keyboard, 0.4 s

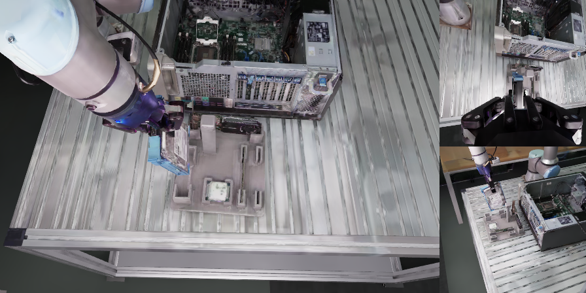R -102 487 281, 21 96 19, 98 -21 -3, 25. Camera 700, 0 89 46, 100 0 0

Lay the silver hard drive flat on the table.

> a5 f1 s2 i1 l1 x25
